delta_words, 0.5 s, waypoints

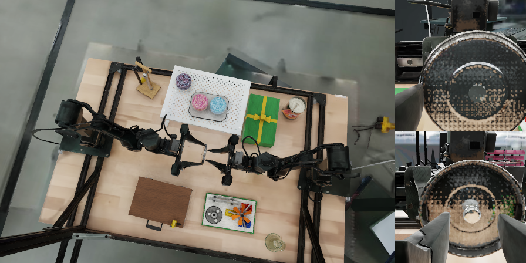R 46 948 176, -98 -11 19, 19 1 98, 31. L 12 945 182, 98 0 -20, -20 1 -98, 66. Camera 1147, 0 96 27, 100 0 0

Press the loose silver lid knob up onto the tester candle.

R left 8 up 1 away 1 tipleft 1 close 31 L up 1 near 1 tipaway 0 close 11
